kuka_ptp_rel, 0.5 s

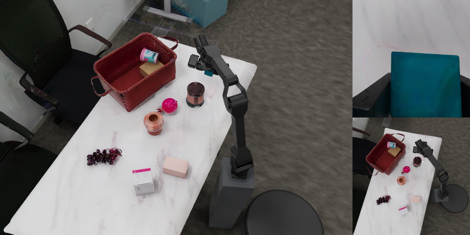R joints -65 119 112 -62 17 38, 159 -456 157, -12 -44 -89, -96 27 0, 38. Camera 229 579 1298, 5 -55 -84, -100 -9 0

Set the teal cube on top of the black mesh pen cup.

PTP_REL {A1 10.43, A2 -10.07, A3 -18.40, A4 7.94, A5 0.39, A6 0.89}
GRIP(0.0)
